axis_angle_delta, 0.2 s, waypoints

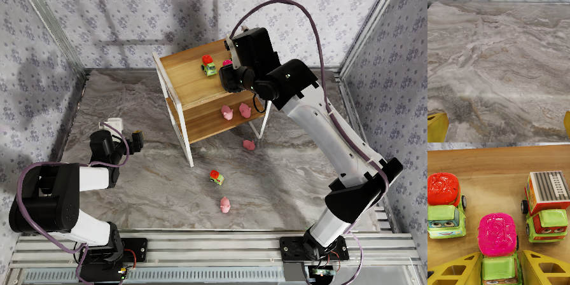R 391 -53 351, 74 30 -61, 37 -93 0, 29. L 380 321 69, 89 3 -45, 4 -100 2, 93. Camera -112 -4 852, 50 0 -86, -1 -100 -1

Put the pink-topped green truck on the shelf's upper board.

right position: -0.1 0.0 0.2; rotation: 0.30 0.20 0.93 0.4; gripper: 2.4
left position: 0.0 0.0 0.0
